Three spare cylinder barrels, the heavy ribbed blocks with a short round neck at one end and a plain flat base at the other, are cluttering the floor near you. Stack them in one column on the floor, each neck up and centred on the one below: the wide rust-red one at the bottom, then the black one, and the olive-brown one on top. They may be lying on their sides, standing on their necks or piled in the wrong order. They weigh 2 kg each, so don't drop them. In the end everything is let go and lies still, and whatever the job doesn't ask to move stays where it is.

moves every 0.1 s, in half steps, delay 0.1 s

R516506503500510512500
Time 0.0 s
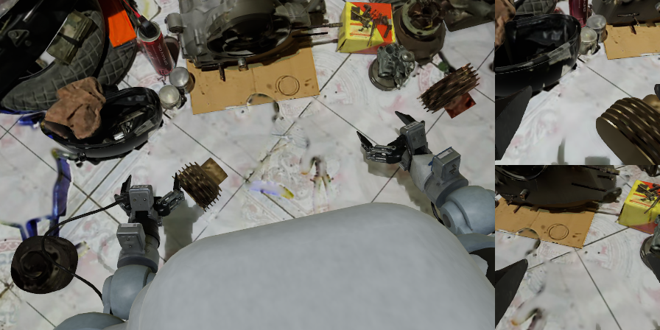C581 R574741317461555574589501546102e625655185 L448744288497559581600499505102e452667142

R531514506499520526500
R546522507499524528500
R548522507501526529500
R546520507501526529500
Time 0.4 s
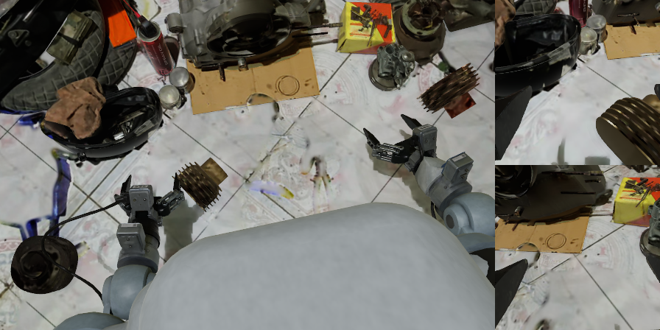C581 R580744318463547580593520531102e621659183 L448744288497559581600499505102e452667142

R546522505499524528500
R546520507499524528500
R546522507501524529500
R544520506501524529500
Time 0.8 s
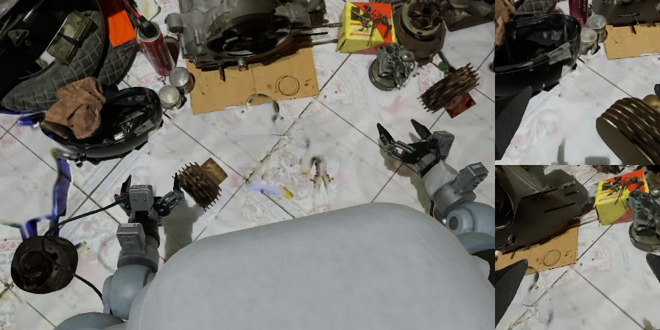C581 R589747319467540586590541515102e614665181 L448744288497559581600499505102e452667142

R546522507499526528500
R544520506499526528500
R542520506501524529500
R542520506501524529500
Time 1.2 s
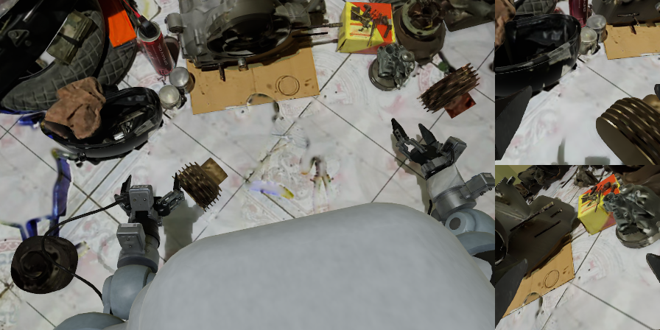C581 R597751320475534591580560499102e608670180 L448744288497559581600499505102e452667142

R544522506498524530500
R542520506498524530500
R544520506501524529500
R542520506501524529500
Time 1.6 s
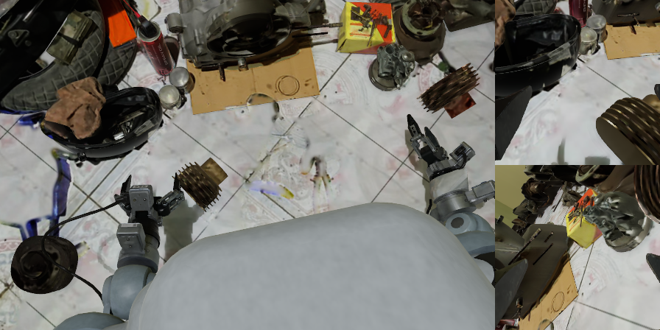C581 R605755322485530594563576486102e602675182 L448744288497559581600499505102e452667142

R544522504499524528500e488516510
R542518506498524530500e494514511
R538520505498522530500
R538520505501524529500
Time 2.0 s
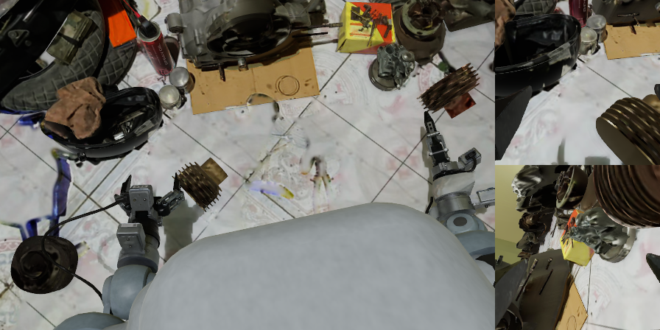C581 R614758323495528596541588477102e599679184 L448744288497559581600499505102e452667142

R542522504501524529500
R542522506498524530500e497512514
R544520506499524528500e504508513
R535518507499522528500
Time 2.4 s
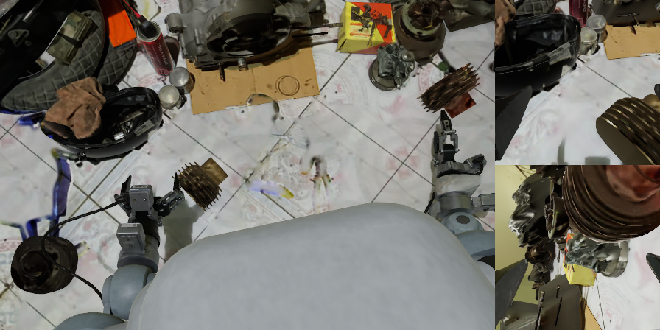C581 R623762324506528596517594471102e595683186 L448744288497559581600499505102e452667142

R536520505498524530500
R540518506501524529500
R541518508501524529500e503508515
R542520506500524531500e511506514
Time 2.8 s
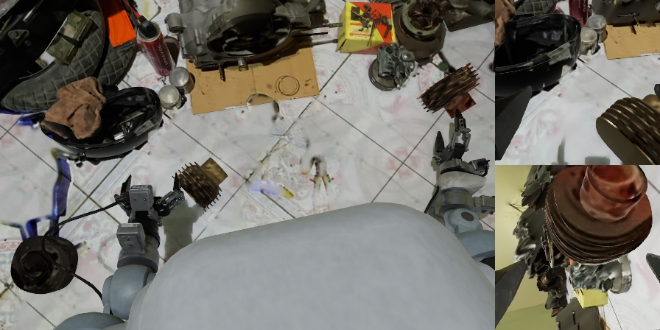C581 R631766325517531594489595471102e593686188 L448744288497559581600499505102e452667142

R533518506499520526500
R520512504499512516500
R513512505500508510500
R514518503500508510500e516500511
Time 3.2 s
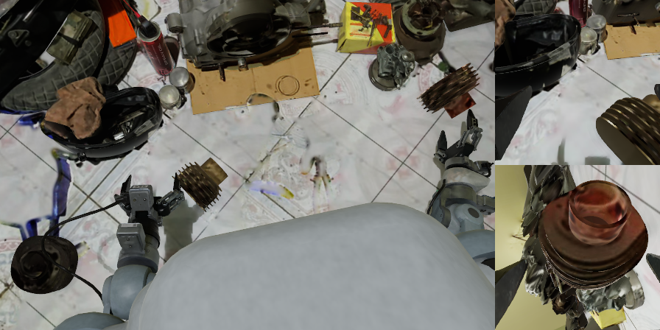C581 R636769326522534591473592472102e594687191 L448744288497559581600499505102e452667142

R512520500500508510500e520498512
R508516502499506506500
R508516502499506506500
R507512503499504506500
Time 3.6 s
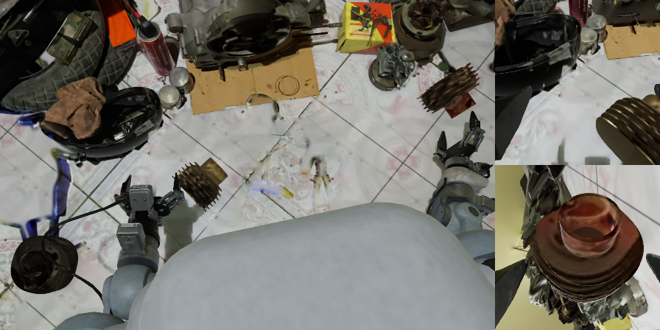C581 R638772326525535590466590474102e596687193 L448744288497559581600499505102e452667142

R508514500499504506500e515498509
R510512500501506506500e517498509
R504508501
R500504500
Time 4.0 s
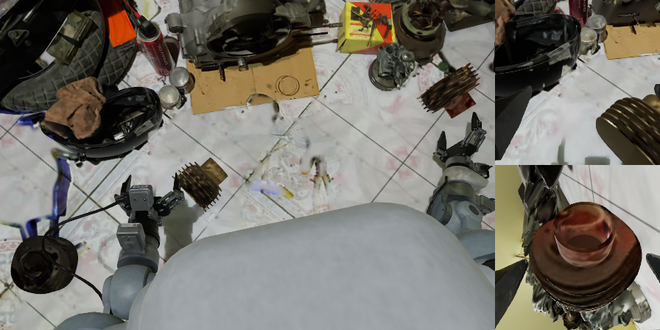C581 R639774326526536589462589475102e597688194 L448744288497559581600499505102e452667142

hold
hold
R513510525503504493500
R522520545509508487500
R516522542508506489500
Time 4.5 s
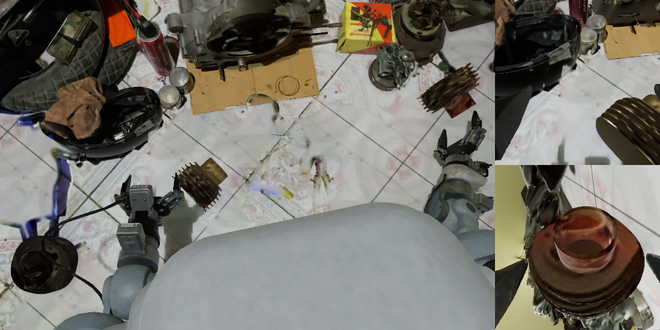C581 R641775329529533590465591478102e596689197 L448744288497559581600499505102e452667142

R515524529503506493500
R514522523501504494500
R510514524501502496500e509508536
R511510518501502496500e511504529
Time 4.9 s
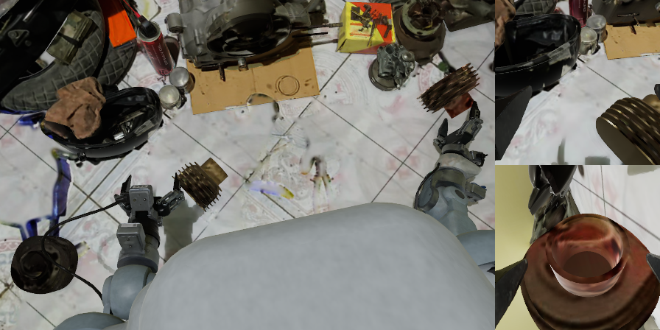C581 R645778337534528590469594482102e595694208 L448744288497559581600499505102e452667142

R504506509
R502508509500500500492
R504506511500500500492
R503504515500500500494
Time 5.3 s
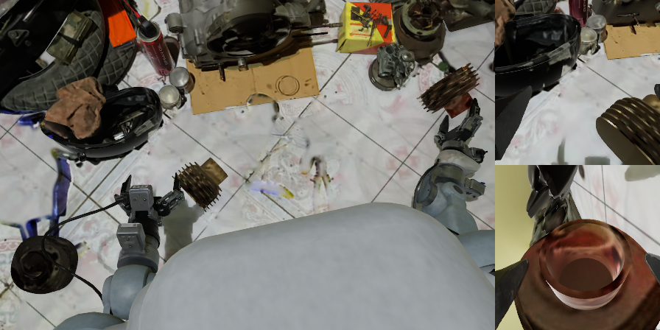C581 R646780339535527590470594483096e596695212 L448744288497559581600499505102e452667142

R503504515
R504506513
R502504509
R499502504500500500460
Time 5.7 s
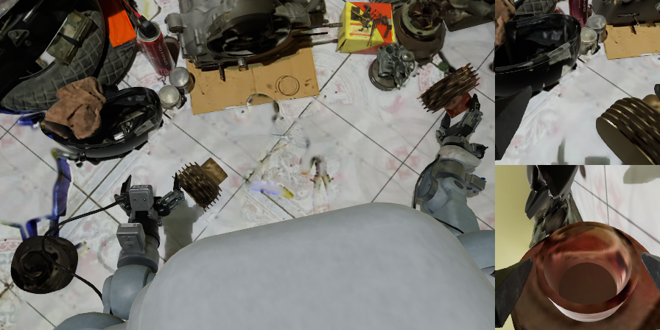C581 R647780341535527589470594483095e596695214 L448744288497559581600499505102e452667142

R500502502500500500460
R498502502500498500460e510496502
R498500500500498500460e510496500
R498502500500500500460
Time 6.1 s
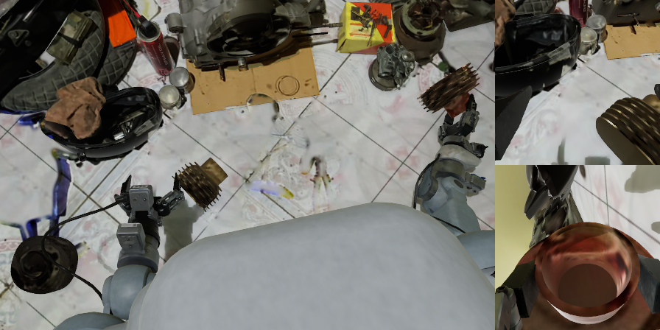C581 R647780341535527590471594483070e597695215 L448744288497559581600499505102e452667142

R498500500500500500460
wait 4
R501490504493500497490
R505480507487500491490
R505472507482496486490
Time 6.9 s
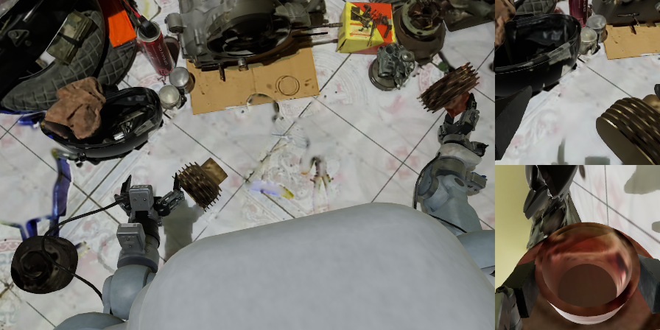C581 R647779342536531588473594478070e599694213 L448744288497559581600499505102e452667142

R507470507479492482490
R507468507476486479490
R505468507476484479490
R503472507478482479490
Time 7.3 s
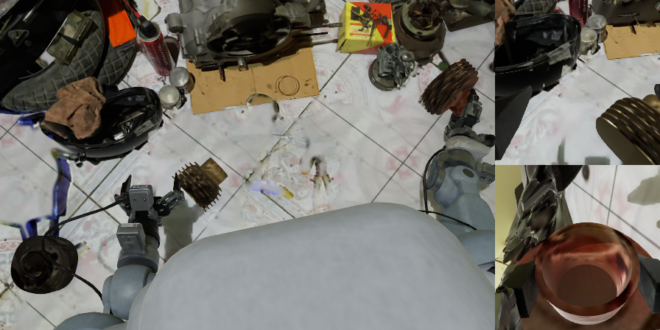C581 R647777342534542584486591461070e605689209 L448744288497559581600499505102e452667142

R500474510479480480490
R500476510479478480490
R502476511480478478490
R502478509482480476490
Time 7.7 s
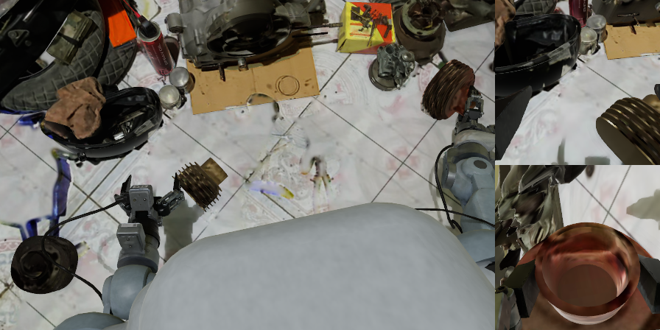C581 R647774342528553580508582443070e617681209 L448744288497559581600499505102e452667142

R502480509482480476490
R502484511482478476490
R502486511482478476490
R504484513485480475490
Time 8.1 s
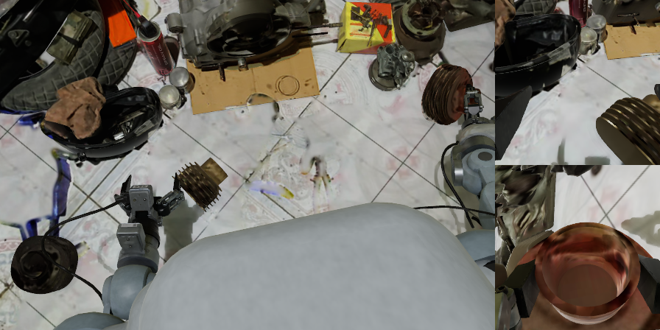C581 R647773342525561575531569434070e625674212 L448744288497559581600499505102e452667142

R505482515489480473490e525478519
R506480522491478472490e522480521
R505478525491478472490
R504474529494480470490
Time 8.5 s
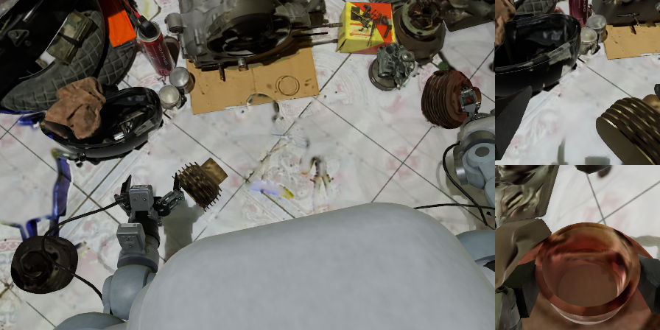C581 R647773342526564572553553434070e631670216 L448744288497559581600499505102e452667142

R504470533496480471490
R501466535498478469490
R501462537500478469490
R501458539502478470490
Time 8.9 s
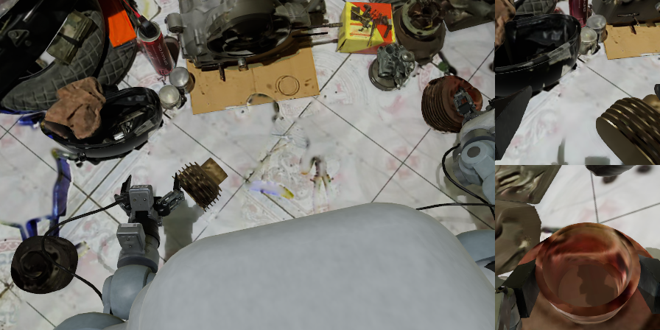C581 R647774341529565570572533440070e634666220 L448744288497559581600499505102e452667142

R500456541502478470490
R501456539502480468490
R501458537504480468490
R499460536505480473490
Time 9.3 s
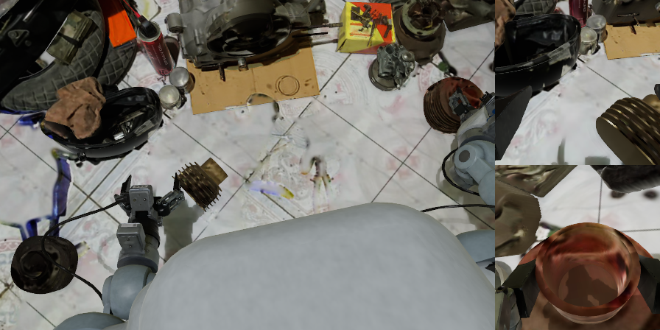C581 R647772342531562572586513451070e637663224 L448744288497559581600499505102e452667142

R501460535505484476490
R506460534507492485490
R506462534509498494490
R503464535511498498490
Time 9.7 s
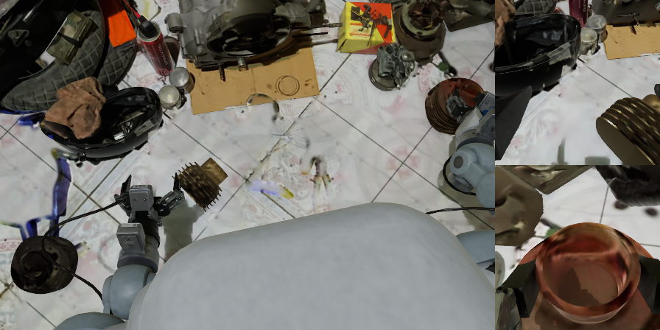C581 R647772342532561573590503457070e638662226 L448744288497559581600499505102e452667142

R503464535511500498490
R506464534511500498490
R506464532511500498490
R504466531511500498490
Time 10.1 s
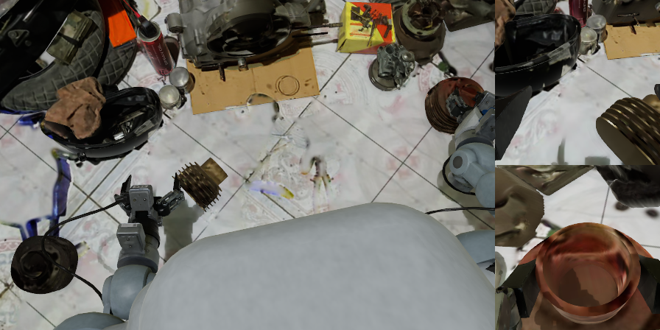C581 R646772343532560573590504457070e638662226 L448744288497559581600499505102e452667142

R506466532509500498490
R506468532509500498490
R504468531508500500490
R504468531508500500490
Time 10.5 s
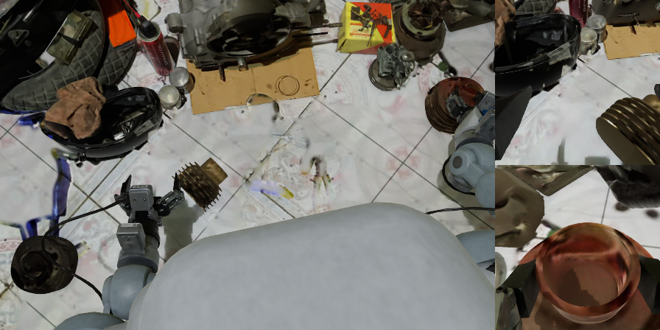C581 R646772343532560573590503457070e638662226 L448744288497559581600499505102e452667142

R506466532509498498490
R506466532511498498490
R506466532511500498490
R508466530509500498490
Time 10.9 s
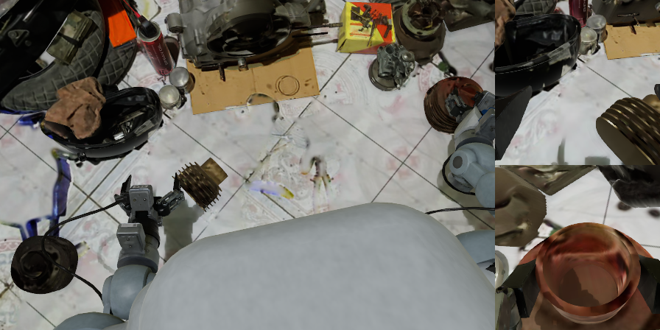C581 R646772343532560574591504458070e638662226 L448744288497559581600499505102e452667142

R508468530509500498490
R508466530509500498490
R508466530509500498490
R499466528509496498490
R489466524509492498490
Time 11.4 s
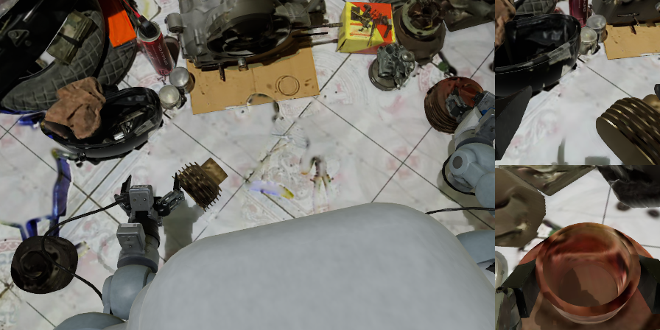C581 R646772343532560573591504458070e638661226 L448744288497559581600499505102e452667142

R470466521511486498490
R456466516511480498490
R443466511509476498490
R435464508509472498490
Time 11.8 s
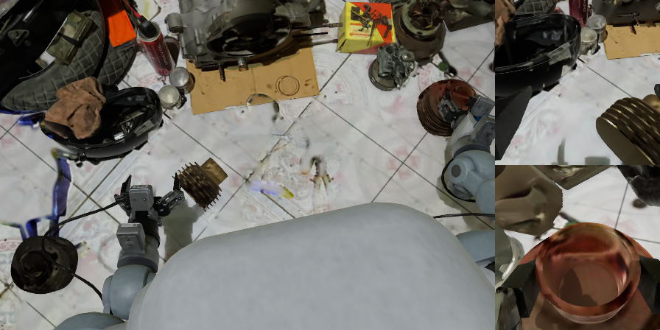C581 R637771340522560577595503470070e639659225 L448744288497559581600499505102e452667142

R451466513511478498490
R449466512510480500490
R443466509511476498490
R437466510508474500490
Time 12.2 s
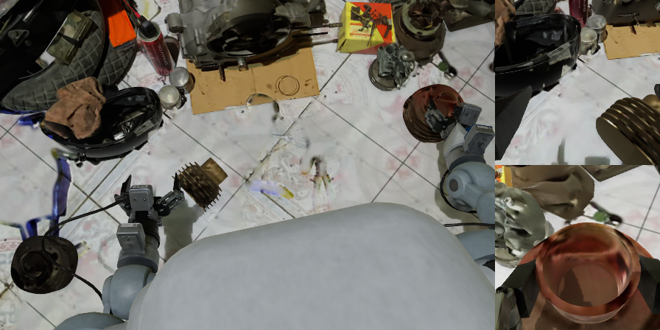C581 R628770337511559580599503484070e641655224 L448744288497559581600499505102e452667142

R433468509508474500490
R433468509511472498490e505490497
R437468510510476500490e503494496
R435470512510478502490
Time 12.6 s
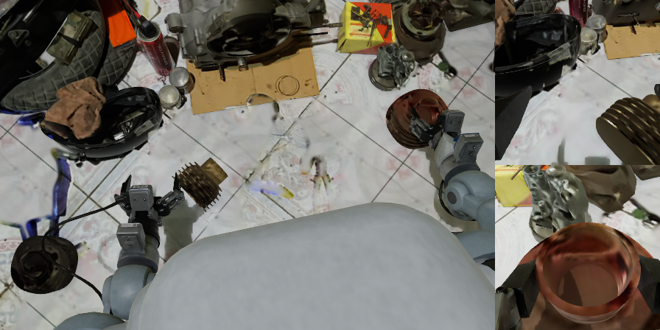C581 R615770333496559581600502503070e642653224 L448744288497559581600499505102e452667142

R429470517510474502490
R431470519508476502490
R430468525510478500490
R425468530510476500490
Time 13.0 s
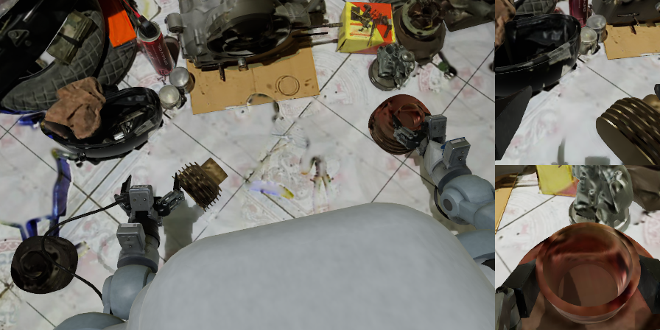C581 R602770330483559579598501520070e642653225 L448744288497559581600499505102e452667142

R427472529507478503490
R423472528507480503490
R423474532510478502490
R424472532509480504490
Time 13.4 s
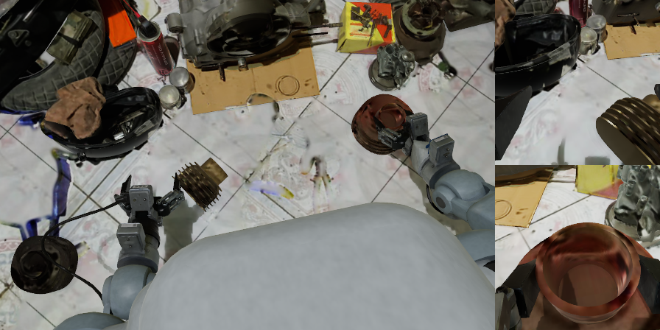C581 R587771330470559575593500537070e642655227 L448744288497559581600499505102e452667142

R424472532509480504490
R425474530508478502490
R425472530508478502490
R425472530507480503490e486526509
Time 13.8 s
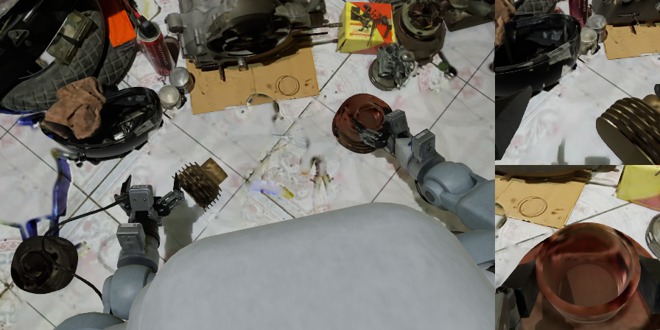C581 R575771330460559570587500550070e640658229 L448744288497559581600499505102e452667142

R421472531509478504490e484530509
R424470532509480504490
R430470535509482504490
R424472532507478503490
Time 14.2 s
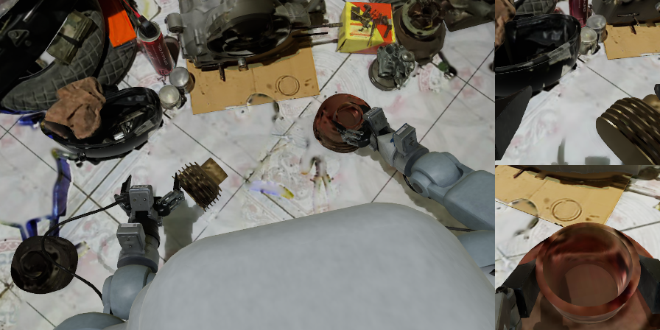C581 R562772331450559563578500562070e637663231 L448744288497559581600499505102e452667142

R442470527507486503490
R458478528507492503490
R464490530507492503490
R470496527507494505490
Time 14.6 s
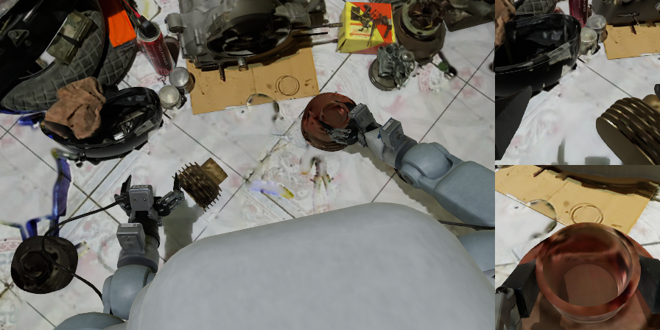C581 R552774331444560557571499571070e635667235 L448744288497559581600499505102e452667142

R481498527507498505490
R490496529507500503490
R490492531509502506490
R488488522507500505490
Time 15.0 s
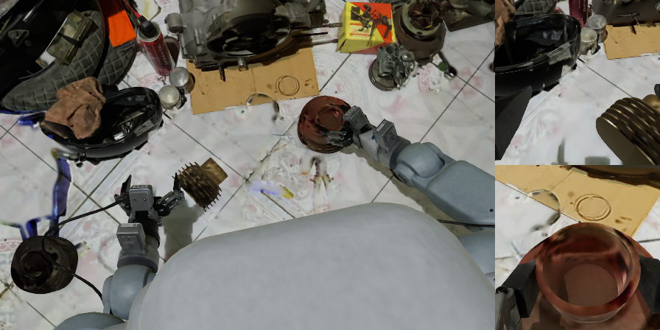C581 R552780331443560557570499571070e632671235 L448744288497559581600499505102e452667142

R488486512
R493490507502500502490
R495494505
R494496501500498500490
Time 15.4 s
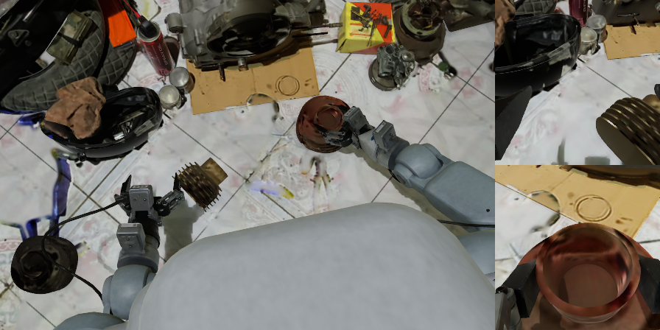C581 R551780331443559557570500571070e631672235 L448744288497559581600499505102e452667142

R494500497
R495504493498498500490
R496506491
R498506491
R497504493
R497504493498498500533
R497504493498498500533
R497504495500500500528
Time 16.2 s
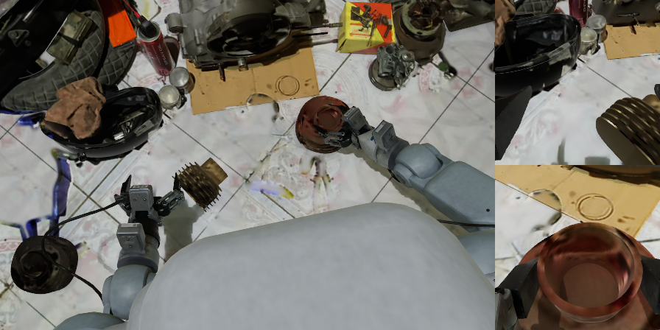C581 R550780330442560556570501572091e631672235 L448744288497559581600499505102e452667142

R500502500500500498511
hold
hold
R504502501
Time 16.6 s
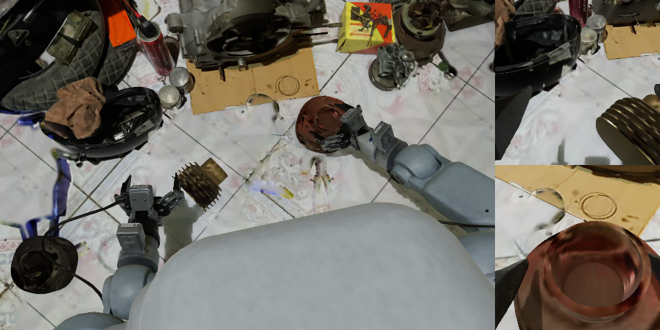C581 R550780330442560556570500572101e632671235 L448744288497559581600499505102e451666142

R504502501
R504502501
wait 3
R504482499 L477506483498504500500
R507462495 L454510465498508502500
R505452495 L436516453497508504500
R499466496 L458514465496506501500e459470490
